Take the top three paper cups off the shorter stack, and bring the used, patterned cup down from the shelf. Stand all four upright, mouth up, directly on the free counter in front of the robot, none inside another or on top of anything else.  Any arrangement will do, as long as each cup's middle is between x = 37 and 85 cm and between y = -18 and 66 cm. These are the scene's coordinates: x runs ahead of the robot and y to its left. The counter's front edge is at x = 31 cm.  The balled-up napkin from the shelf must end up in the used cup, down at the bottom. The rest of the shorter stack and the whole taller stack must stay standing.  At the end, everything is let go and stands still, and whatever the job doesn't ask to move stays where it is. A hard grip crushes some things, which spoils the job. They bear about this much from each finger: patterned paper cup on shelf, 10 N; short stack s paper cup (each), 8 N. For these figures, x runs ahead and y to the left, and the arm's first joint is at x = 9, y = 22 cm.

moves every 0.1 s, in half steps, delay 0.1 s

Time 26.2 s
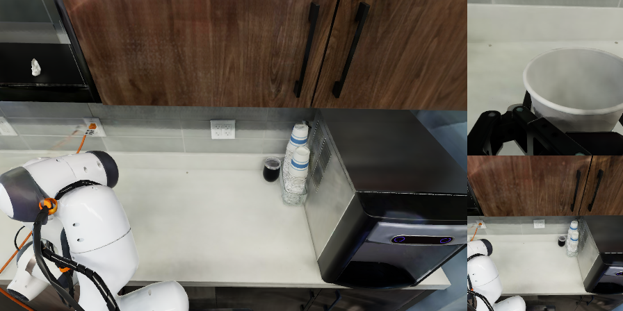C544 R366724395519527594598494482080e413601337

R480544505505498512500
R480538505505498512500
R480532505505496512500
R481522503505496512500
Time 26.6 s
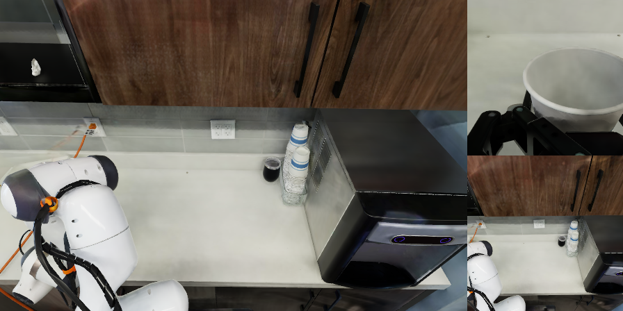C544 R365731396519527594598494482080e410607340

R483518504503496511500
R483516504503496511500
R483516504505496512500
R484518504505496512500
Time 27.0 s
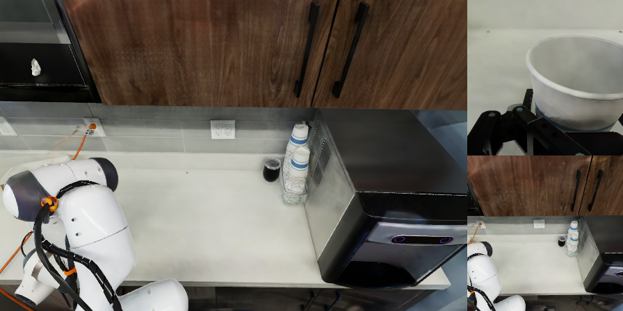C544 R365734396519527594598494482080e409610341

R485516502505496512500
R483512502503496511500
R483506502503496513500
R483500502503496513500
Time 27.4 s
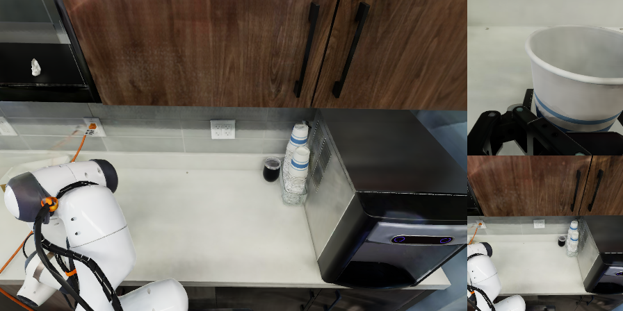C544 R365736396519527594598494482080e408612342

R483498502505496512500
R483498502503496511500
R487500501504496509500
R492500500502498507500
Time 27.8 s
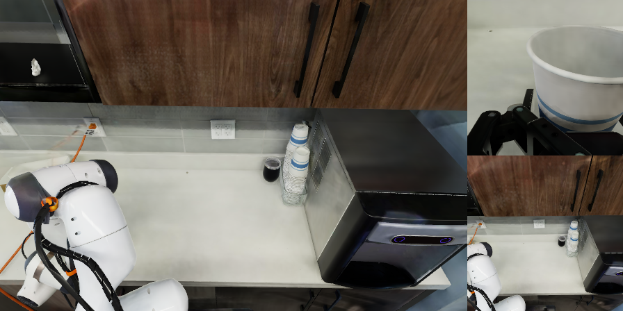C544 R364736396517526595598497483080e408612342

hold
hold
hold
hold
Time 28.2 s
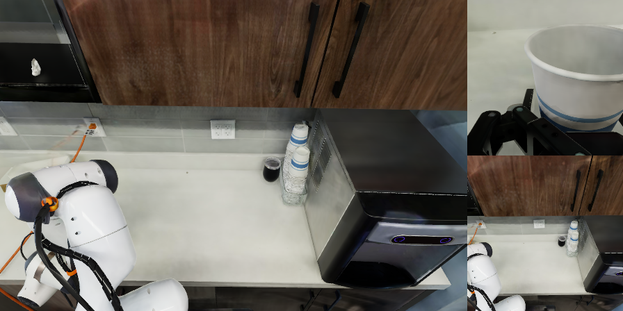C544 R363736396516526595599500483080e408612342

hold
R502500500500500500509
R502500500500500500509
R502500500500500500507
hold
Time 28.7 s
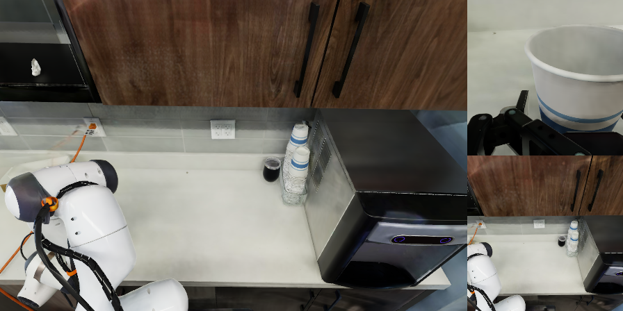C544 R363736396516526595599500483089e407612342

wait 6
R497496487
R496494476
R492484449
R490476423
R494476424
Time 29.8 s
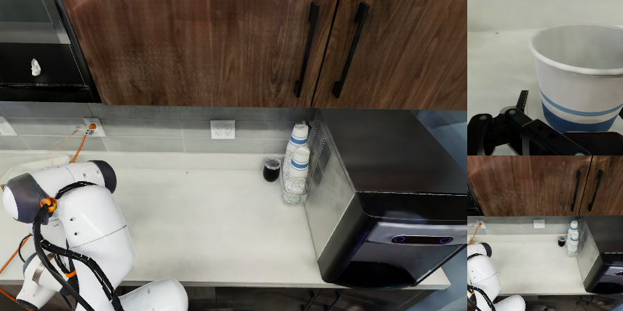C544 R362736393515526595599501484089e407612341

R494462418
R495450419
R500450434
R499420446
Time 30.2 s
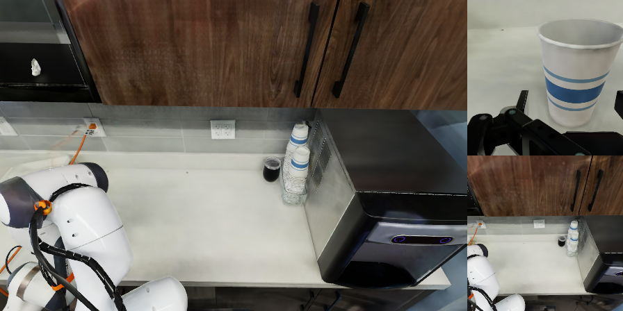C544 R359734382515526595599500484089e404610338

R500394457
R502360474
R502336484
R507326496497498495471
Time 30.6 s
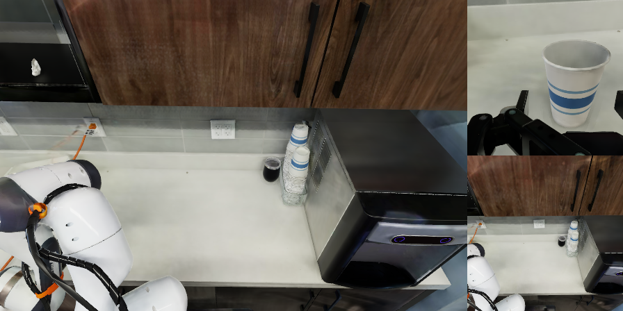C544 R357722376516525596599503483089e406602331

R512324503495498495471
R518326509493496494474
R522328512494494492484
R524330512494492492495
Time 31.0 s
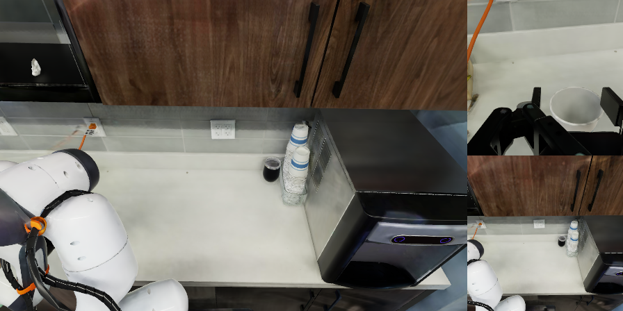C544 R354698377516526595598503483063e417586317

R526330513496492493500
R528328513498492493500
R528328513498492493500
R526330513497490495500
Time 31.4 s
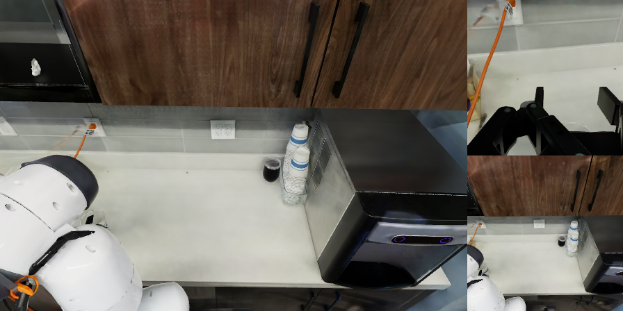C544 R355676381513529595599502486061e430575294

R526332513497490495500
R524334512497490495500
R520338511497492495500
R515342508495490497500
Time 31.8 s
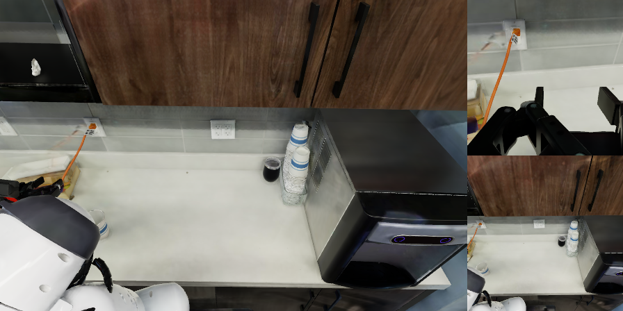C544 R357652385511530595599501489061e440573273

R506342508494490499500
R502344509492490498500
R499344512492488498500
R495346513492488498500
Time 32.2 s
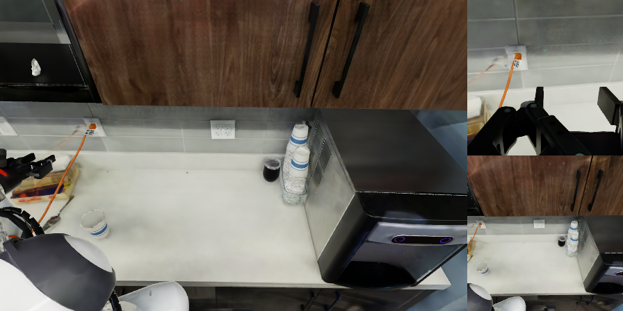C544 R360628388508531595600501491061e448575262

R494348515492488498500
R492350515493488496500
R490350516493486496500
R487352517490486498500
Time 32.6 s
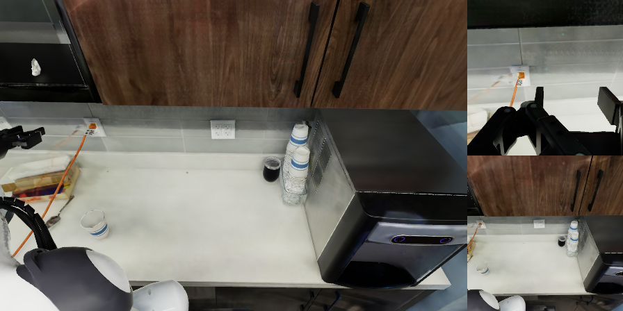C544 R361605391506533594600501493061e453576260

R487352517490486498500
R483366529492488498500
R478382540493490496500
R467424551493492496500
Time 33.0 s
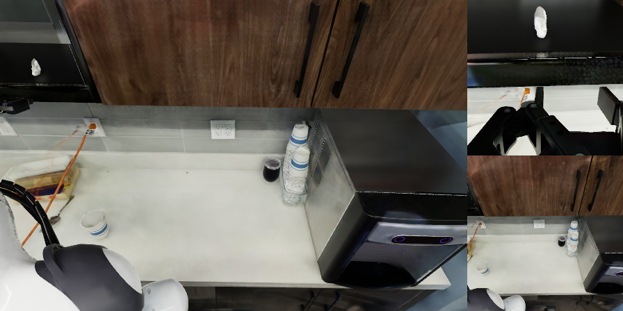C544 R362583395502534594600502498061e454575262

R459456556493494496500
R458480553493494496500
R463486549493494496500
R470484540495496495500
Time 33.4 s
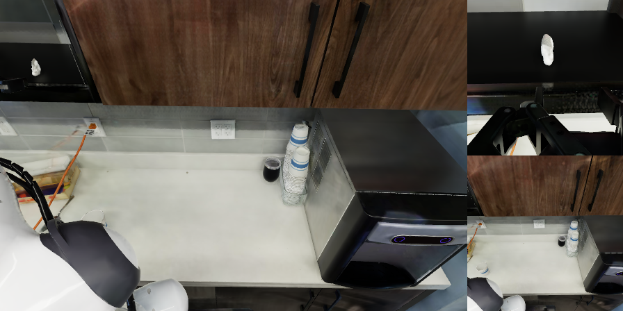C544 R359576402500536593600502499061e451573268

R477482534497496495500
R481482526497496495500
R482482524499496496500
R484484523
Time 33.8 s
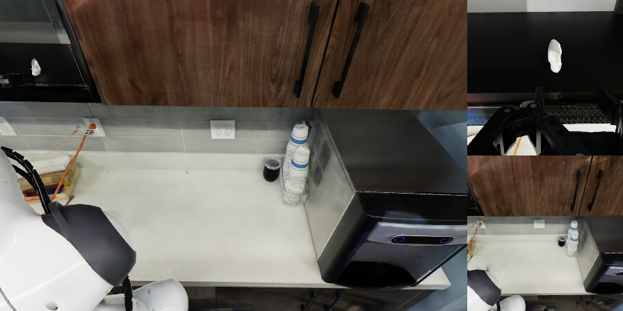C544 R357576406500537593600502499061e449572273

R484484523
R486486521499496496500
R487486517499496496500
R489486512501496494500
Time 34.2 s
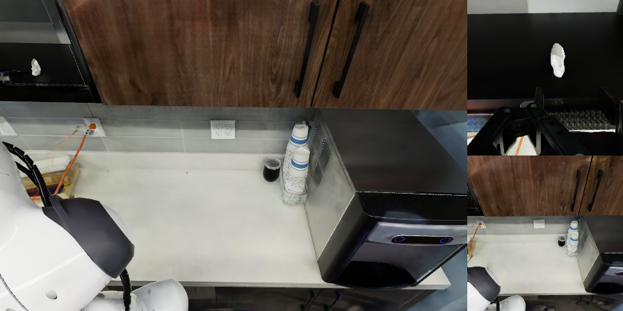C544 R356576408500538593600502499061e448572275

R490486508501496494500
R490486506501496494500
R491486504
R493488504
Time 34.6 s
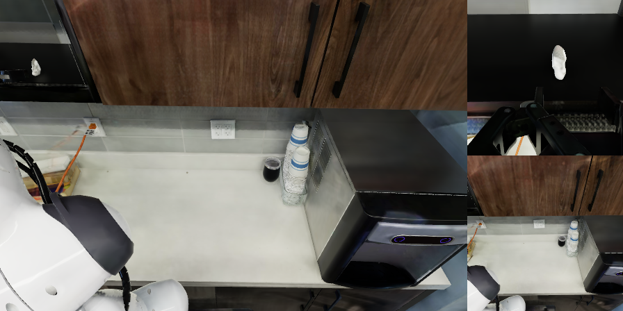C544 R355575409500538593600501500061e447572276

R493494502
R494498500
R496502499
hold
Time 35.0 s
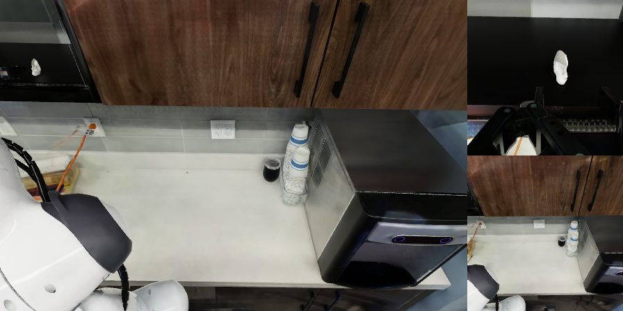C544 R355574410500537593600499501061e447572276

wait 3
R499504504
R499506512
R499512531500496502500
R498518549
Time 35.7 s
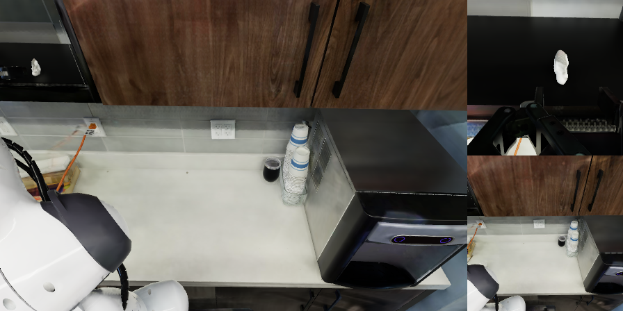C544 R355574411500537593600499501061e446572277

R499522562500494502500
R498522565
R497514553
R495510546
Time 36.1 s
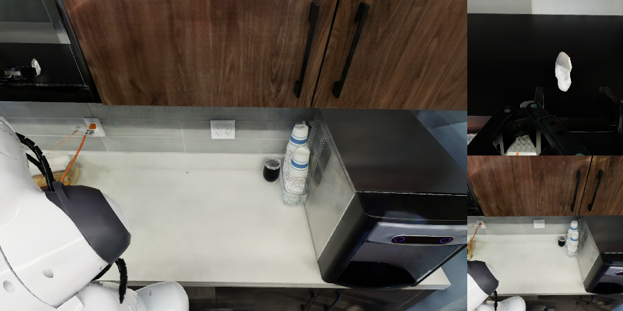C544 R355578418498538592600501502061e445572280

R495506538502496499500
R494504532
R497502530
R497502528
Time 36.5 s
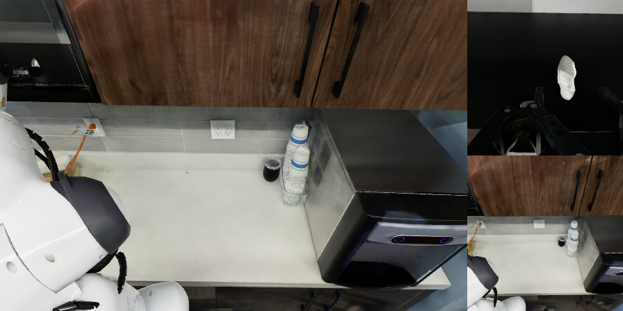C544 R355580423497539592600501503061e443572284

R496502526
R496504526
R497502520
R497502520
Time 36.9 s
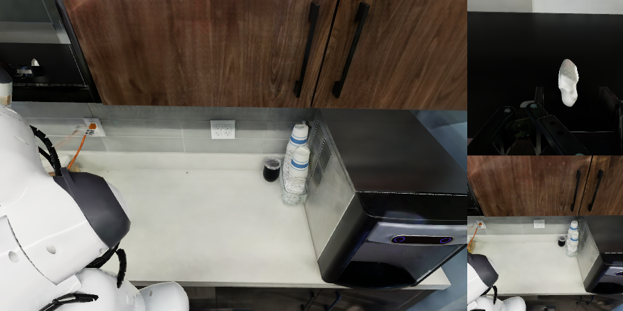C544 R355581426496539592600500504061e443572286

R497500520
R498498516
R497498514
R498498510
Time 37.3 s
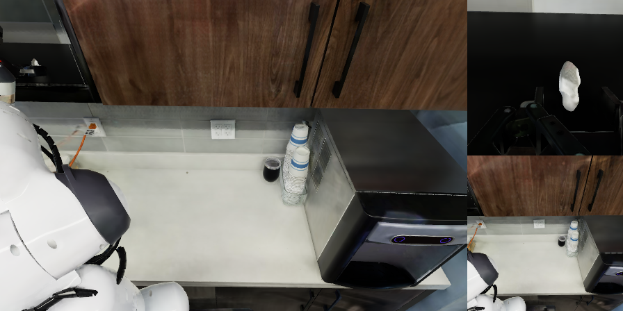C544 R355581428496539592600500504061e442572288

R498496508
R499496506
R499496506
R499498504
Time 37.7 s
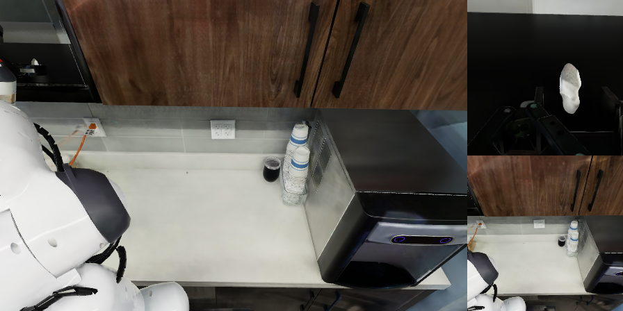C544 R355581429496539592600500504061e442572288

hold
R496502499
R495502497
R495502497
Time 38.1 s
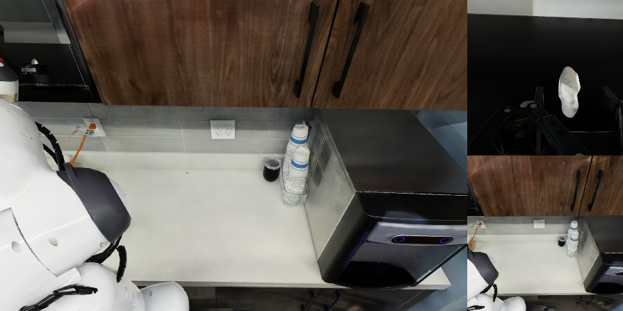C544 R355581429496538593600499505061e442572289

hold
hold
hold
hold
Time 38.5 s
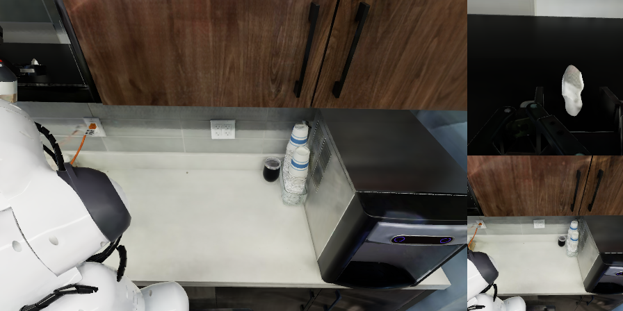C544 R354581429496538593600500505061e442572289

R502500499500500500460
R502500499500500500460
R502500499500500500460
R502500499500500500460
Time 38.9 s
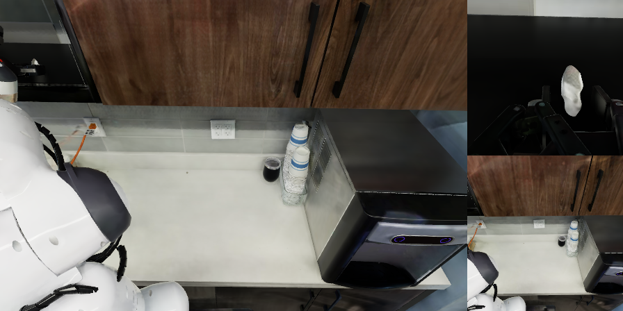C544 R354581429496538593600500504043e442572289

R500500498500500500463
R500500498500500500473
R500500498500500500482
R502500499500500500484
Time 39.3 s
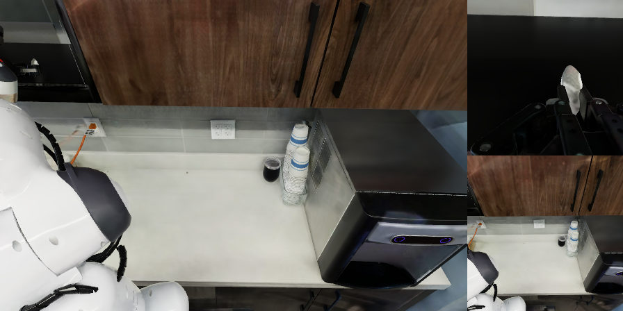C544 R354581429496538593600500504017e442572289

R502500499500500500484
R502500499500500500484
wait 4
R501492496
R502484492
R502464484
R501444478
R502442476
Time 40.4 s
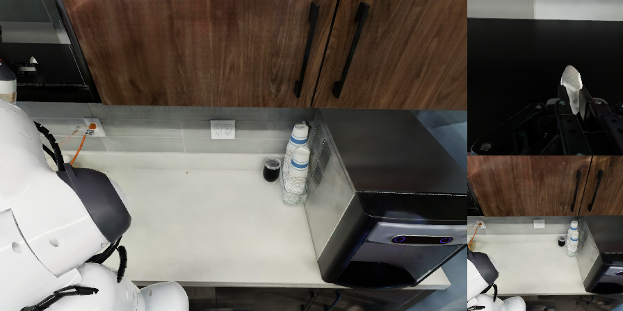C544 R354578428495537593600501505016e442572288

R504450476
R504470484495500495490
R502488490495500495490
R501500496495500495490
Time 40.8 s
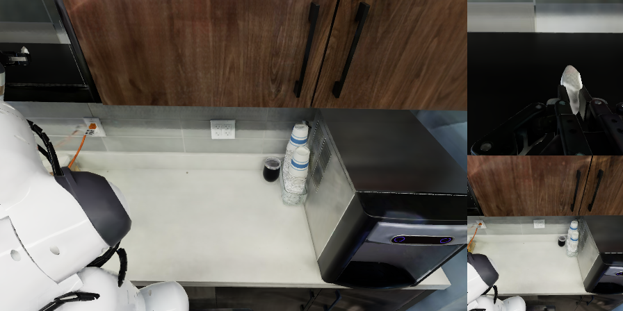C544 R354571426495535593600502504016e443572287

R500504498495500495490
R500504498495500495490
R500504498495500495490
hold
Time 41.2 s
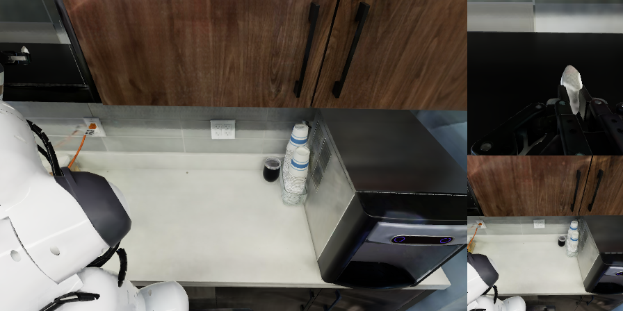C544 R355571425496536593600501504016e443572286

hold
hold
hold
R496500501
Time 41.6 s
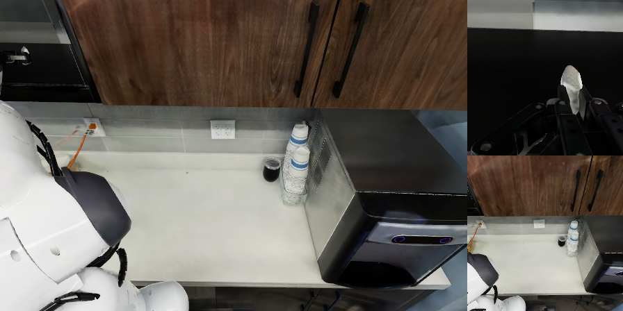C544 R355571425496537593600500504016e443572286

R498500501
R497500503
R499502504
hold
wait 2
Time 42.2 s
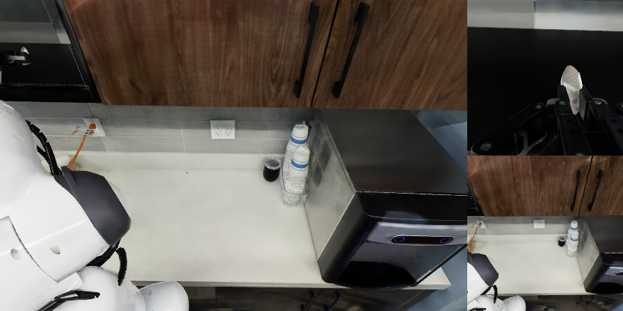C544 R354571425496538593600500504016e443572287

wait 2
R501498486498502500490
R503500472496506501490
R504500441489510501490
R506498417485514501490
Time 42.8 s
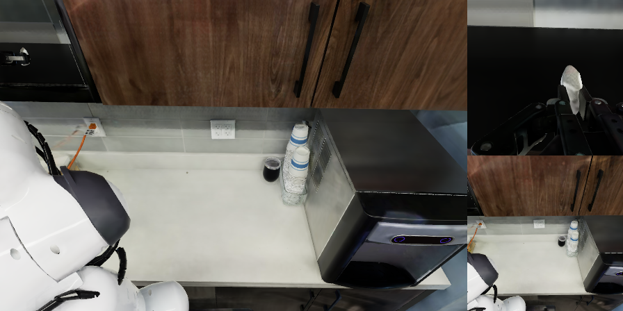C544 R354572424497539592600500503016e443572286

R509496407485516501490
R513500398485518501490
R515506397483520502490
R517510407484518504490
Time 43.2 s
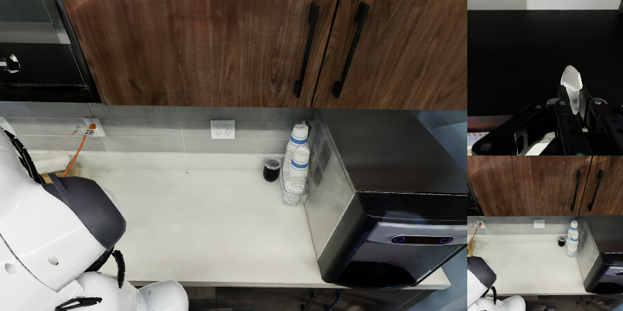C544 R354572411505547588600499495016e443572283

R516528418482522508490
R517546424481528512490
R515544446483524510490
R512558462485524511490
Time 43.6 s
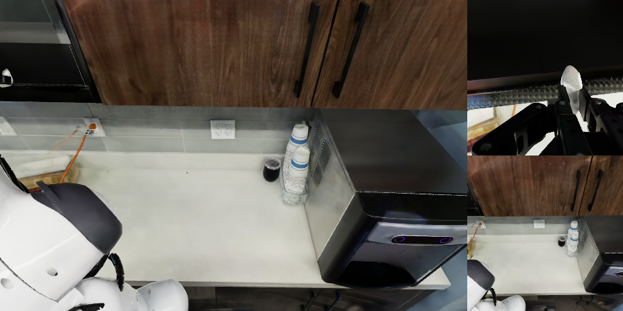C544 R355577398513557581599500485016e443572280

R511570474484526515490
R509578482484528515490
R508590485482528514490
R507596489482528514490
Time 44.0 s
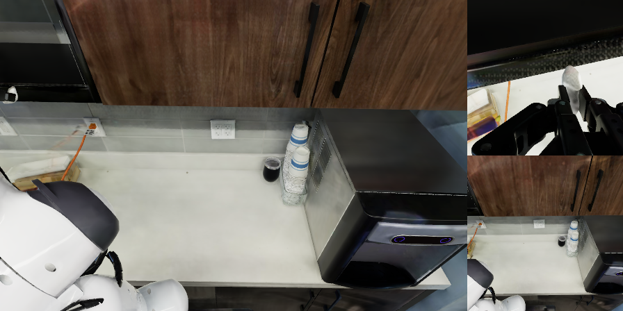C544 R357586394518565574597502474016e442572281

R507600489482528514490
R509602490482530514490
R509602490484530515490
R511600490484530515490
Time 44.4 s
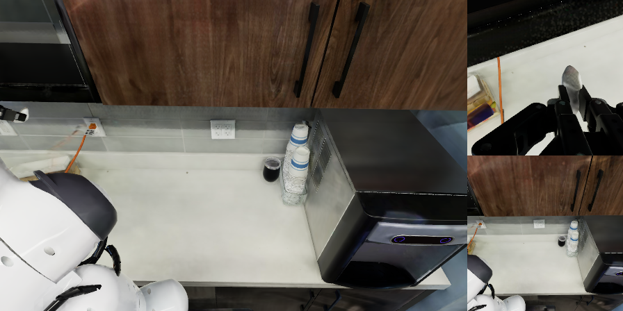C544 R357601392523574563592504462016e440572285

R513600491484532515490
R515600491484532515490
R516600492484532515490
R516600492484532515490
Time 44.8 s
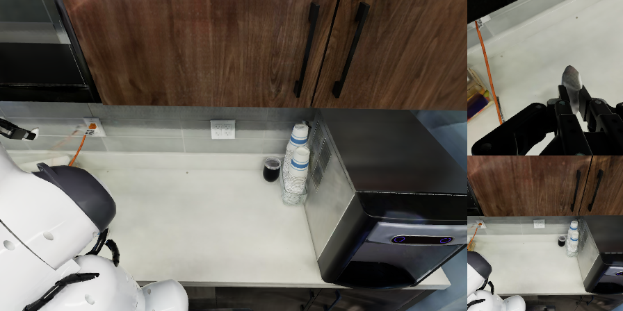C544 R357616390525582551586504450016e438572288

R518600494484532515490
R517600496484532515490
R515600498486532515490
R513600499488532516490
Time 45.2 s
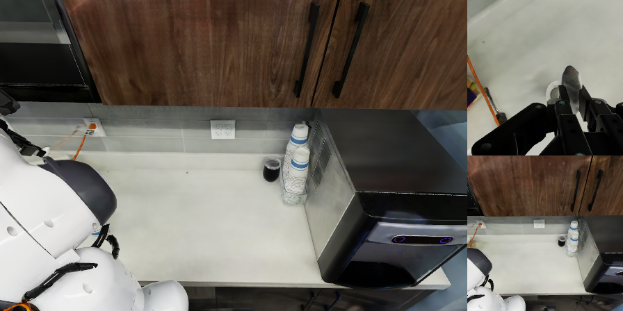C544 R358631389527589537578503438016e437573292

R510602500488532516490
R512602503490532516490
R512602503492532517490
R512602503492532517490
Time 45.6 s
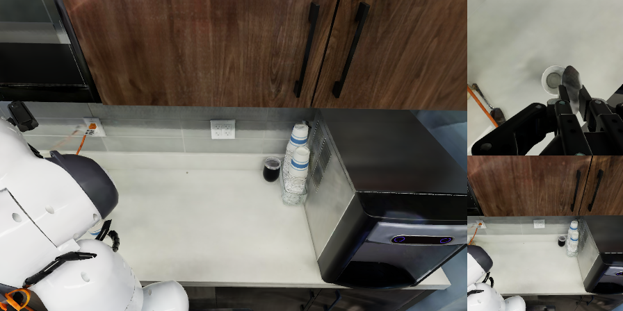C544 R358646388526593525569501427016e435574296

R514602503494534517490
R514602503494534517490
R513602505496534517490
R513604505496534517490
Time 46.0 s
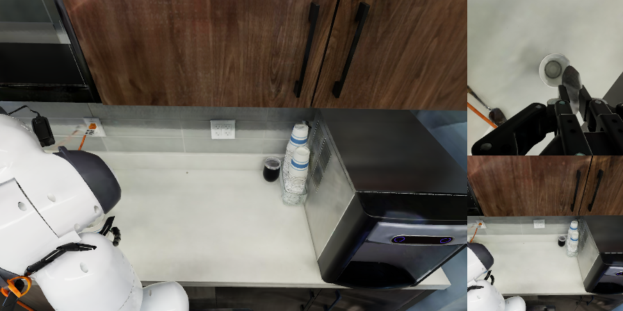C544 R359661388521597515557500418016e434574300

R515604506498536516490
R515604506498536516490
R514574503499528512490
R514572503499528512490
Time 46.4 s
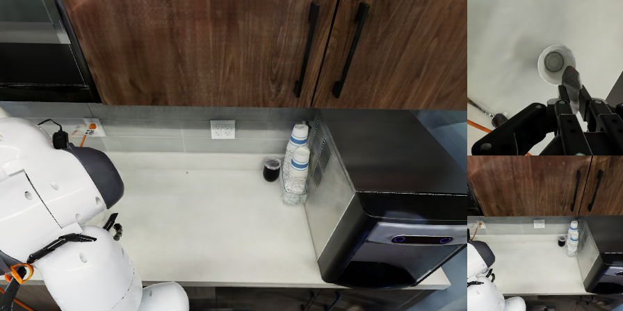C544 R360676388516598508544500410016e434575304

R513576505501530515490
R513588505501534515490
R516570504501526511490
R516572504501526511490
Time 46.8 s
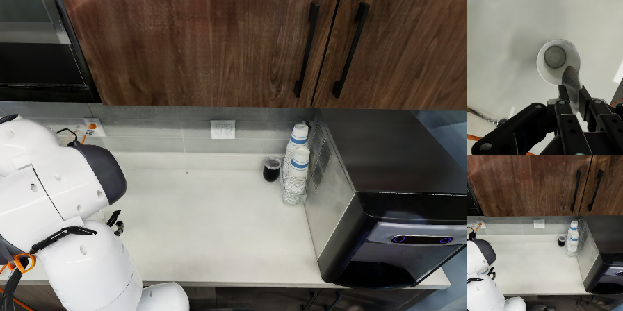C544 R360687389510599503533500406016e433577308

R511566505501526511490
R511566505501526511490
R514562503500524510490
R514554503500520508490
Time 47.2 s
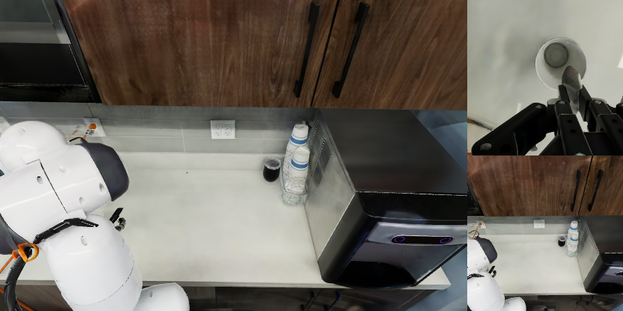C544 R360696389506600501523499403016e432578312

R514536503503516505490
R512528503503514505490
R510524500505512505490
R510522500503512505490
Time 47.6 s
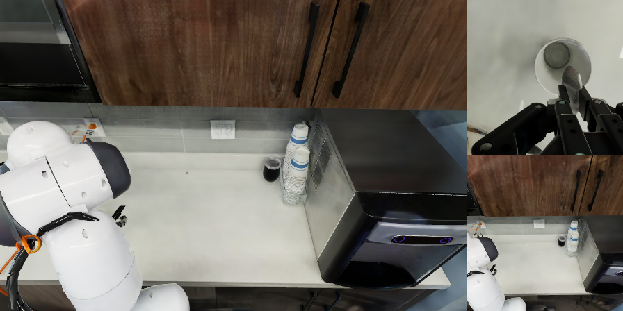C544 R361702390503600499517498402016e432579315

R513524499503512503490
R514524501503512503490
R512526501503512503490
R512524501503512503490
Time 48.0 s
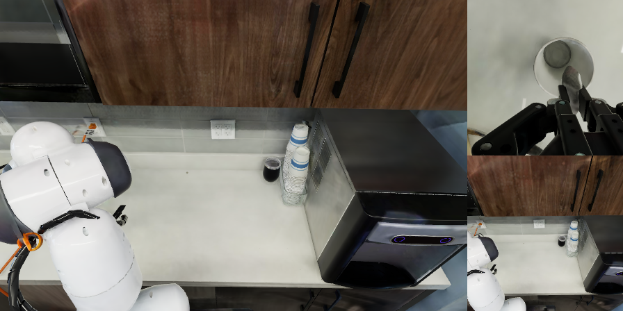C544 R361705390501600498514498401016e432580316

R513518499503510503490
R513512499504508501490
R513506499504506501490
R512504501506506501490
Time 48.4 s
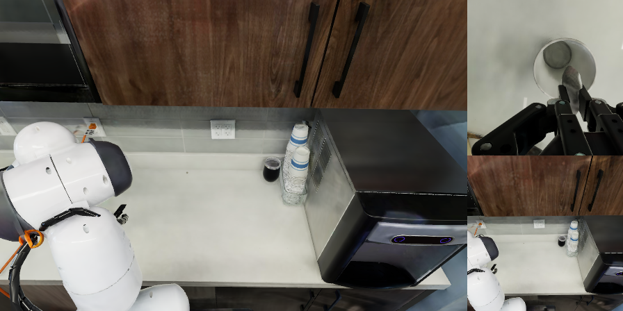C544 R361707390500600498512498401016e432580317

R512504501506506501490
R513504499504506501490
R513502497
R511498497
